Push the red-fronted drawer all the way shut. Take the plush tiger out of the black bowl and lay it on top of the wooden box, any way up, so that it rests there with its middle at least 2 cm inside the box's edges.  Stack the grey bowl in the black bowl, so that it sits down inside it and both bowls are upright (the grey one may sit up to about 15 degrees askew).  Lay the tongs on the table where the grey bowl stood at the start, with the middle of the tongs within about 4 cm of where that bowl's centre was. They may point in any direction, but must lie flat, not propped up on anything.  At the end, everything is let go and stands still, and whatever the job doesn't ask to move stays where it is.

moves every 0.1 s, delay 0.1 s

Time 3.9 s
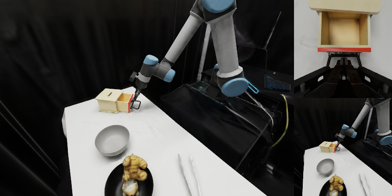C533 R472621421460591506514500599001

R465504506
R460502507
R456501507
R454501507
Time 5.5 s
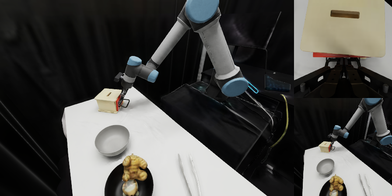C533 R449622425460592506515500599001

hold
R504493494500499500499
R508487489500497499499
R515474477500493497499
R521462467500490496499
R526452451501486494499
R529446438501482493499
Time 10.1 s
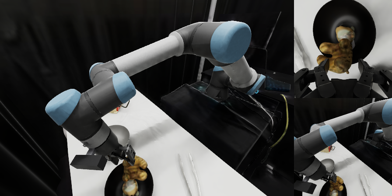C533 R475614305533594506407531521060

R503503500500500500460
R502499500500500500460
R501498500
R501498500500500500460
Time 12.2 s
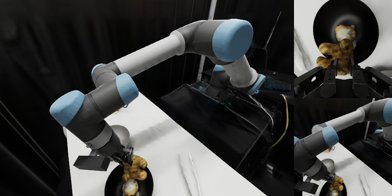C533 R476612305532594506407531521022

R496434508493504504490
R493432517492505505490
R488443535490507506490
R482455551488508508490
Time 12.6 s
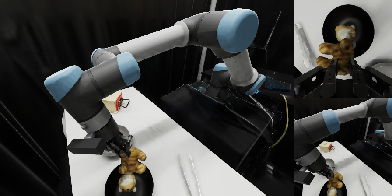C533 R475597307529596499407528523022

R476470569486510509490
R471482584484511511490
R468490594483511511490
R467494600483511512490
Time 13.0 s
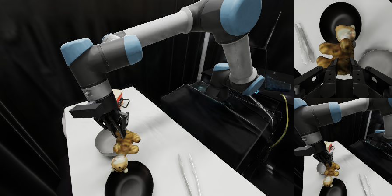C533 R469590323521597486407524527022

R467497602482512512490
R466498604482512512490
R466498604482512512490
R466498605482512512490
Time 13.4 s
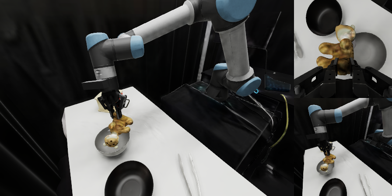C533 R461589347509595470408519533022

R466498605483512512490
R466498605483512512490
R466498605484511511490
R466498605485510510490
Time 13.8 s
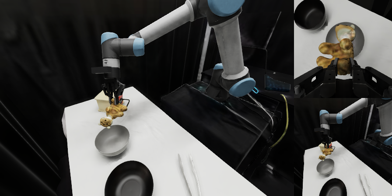C533 R452589372497590456409516539022

R466498605487508509490
R466499606489507508490
R466499606490506507490
R466501606491506506490
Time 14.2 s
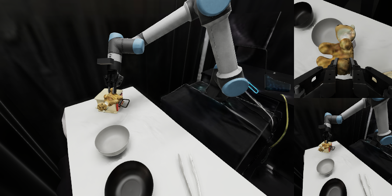C533 R444588397487584448411513544022

R466501606492506505490
R466502606492505505490
R469506596493505504490
R472510587493505504490
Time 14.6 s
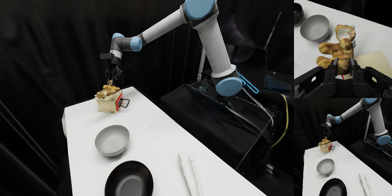C533 R436588421481580443412512547022

R478519568494504503490
R483527552496503502490
R489530535497502501490
R493531522
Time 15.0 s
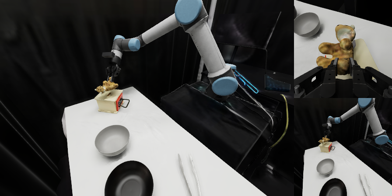C533 R431592437477577441413512549022

R496527514
R497523508
R498517505
R499512504
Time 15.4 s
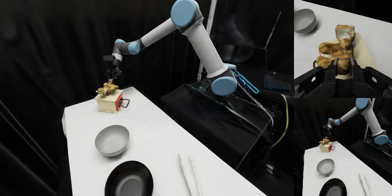C533 R430597439477577440414512549022

R500509503
R500507502
R501506502
R501505502
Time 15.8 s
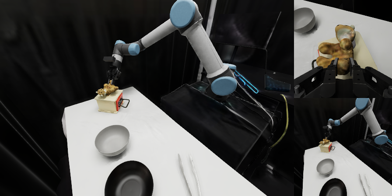C533 R430598440477577440414512549022

R501504502
R500503502
R500502501
hold
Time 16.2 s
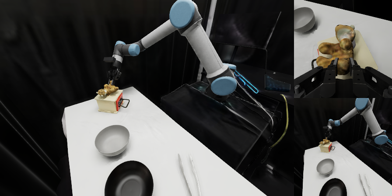C533 R430599440477576440414512549022

hold
hold
hold
hold
R500499500500500500538
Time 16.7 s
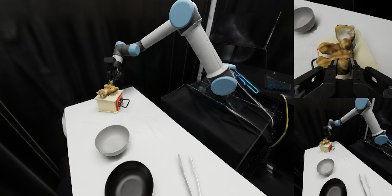C533 R430600440477576440414513549022

R500499500500500500538
R500499500500500500538
R500499500500500500538
R500499500500500500534
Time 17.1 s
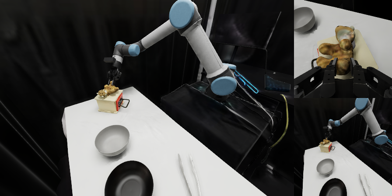C533 R430600440477576440414513549042

R500499500500500500518
hold
hold
hold
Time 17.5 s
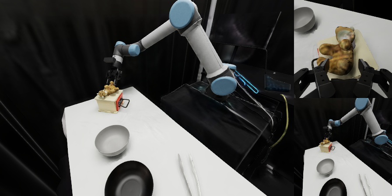C533 R430599440477576440414513549060

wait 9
R501491503
R502483507
R506468510
R509457513
R513456505503499500500
R516460496505499500500
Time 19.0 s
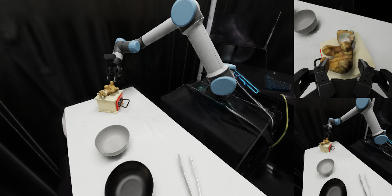C533 R431592442477576440414513549060

R520472475510499500500
R524484456513499500500
R529495435517499500495
R533502420519499500495
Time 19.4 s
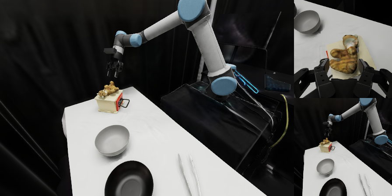C533 R436584436477581446413508549060

R535506410521499500492
R537508404521499500492
R538510401522499500492
R539510400522498500494
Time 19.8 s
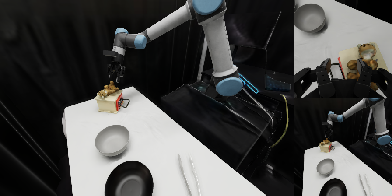C533 R444585415477589461413499549053

R539512400522498500494
R539514400522498500495
R539518401522499500495
R538521401521499500500
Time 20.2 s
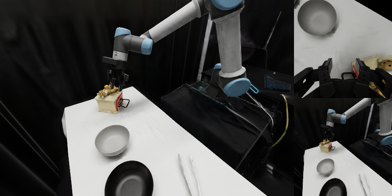C533 R453588391478595478412491547047

R538525402519499500495
R538529403517499500500
R538535404516499500500
R538539405515499499500
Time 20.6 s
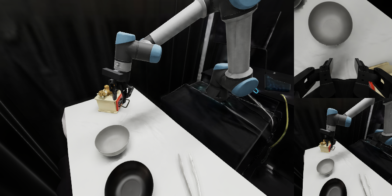C533 R461593368478597492412483544043

R535543408515499500500
R533546412515499500500
R526551426513499500500
R519555439510499500500
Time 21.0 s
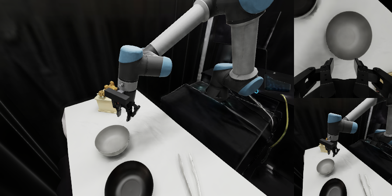C533 R469602346478597504412478541043

R511553459507499500500
R505549474504499500500
R502537486
R501526493
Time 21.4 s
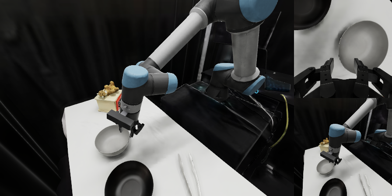C533 R472613337477597509411476539043

R500516496
R501511498
R501507499
R501503499
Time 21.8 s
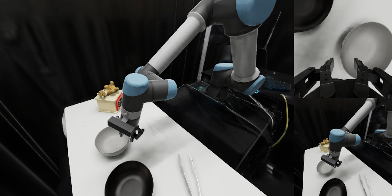C533 R471617336477597509411475539043

hold
hold
R500498500
R500498501
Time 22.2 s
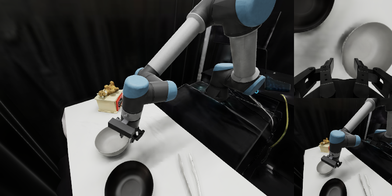C533 R472618336478597510411476539043

R500498501
R500498501
R500498501
R499498500
R499498500
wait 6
R499508498
R499516496
R498523497
R497529498
R497528499
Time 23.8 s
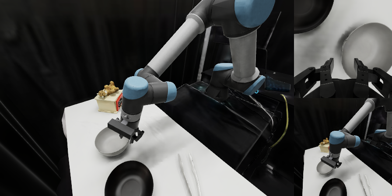C533 R471620335477597509411475539043

R497526500
R498519500501500499460
R499514500501500499460
R500510500501500499460
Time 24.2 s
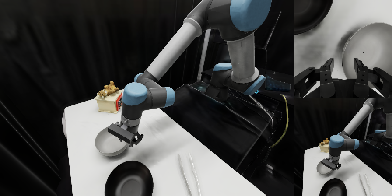C533 R470625335477597510411475539043

R500507501
R501506501500500499468
R501505501500500500483
R501505501
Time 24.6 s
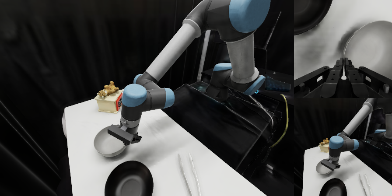C533 R470625335478597510411476539004

R501504500
R501504501
R502503501
R502502501
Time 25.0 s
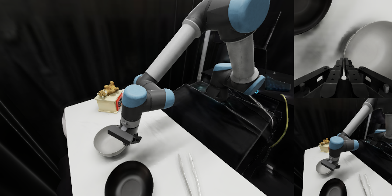C533 R470626335477597510411475539004

R502502501
R502502501
R502502501
R502502501
R502502501
R502502501
R502502501
R502502501
R502502501
R502502501
R502502501
R502502501
R502502501
R502502501
R502502501
R504493498
R505484495
R510465488
R513447481
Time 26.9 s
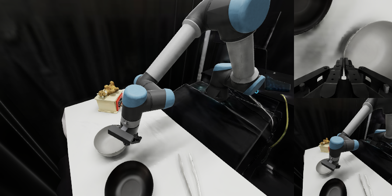C533 R471625335478597510411476539003

R520437467500498500497
R526433456500496500497
R535445440500492500497
R542458427500490501497
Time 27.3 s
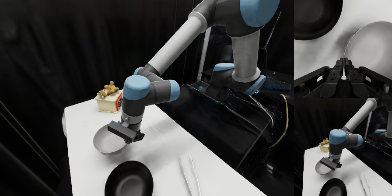C533 R475612327479597510410476537003

R549472417500488501497
R553483410499486501497
R552490413499487501497
R550495417499487501497
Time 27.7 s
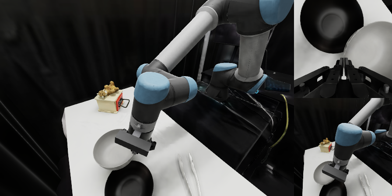C533 R487607308477597508407476528003

R542497431500489501497
R534498443500491501497
R523498461500494500497
R515497475500496500497
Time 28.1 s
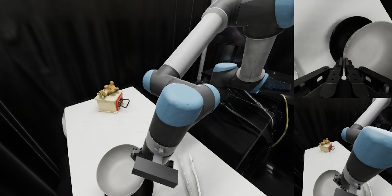C533 R496607292477597505405476520003

R508497486
R505497492
R503497495
R502497496
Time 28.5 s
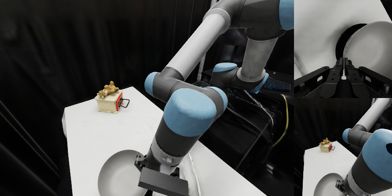C533 R498607289477597505405476518003

R502497497
R501497498
R500498499
hold
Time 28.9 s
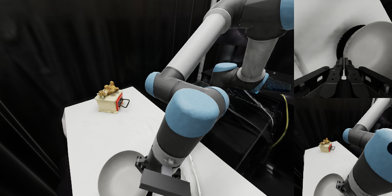C533 R498607289477597505405476518003

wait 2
R500508501
R500517501
R500528501
R501537501
R501538501
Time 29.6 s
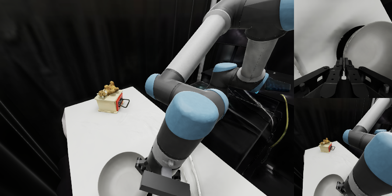C533 R498610288476597505405476518003

R502537502
R502531502
R502526502
R502519502
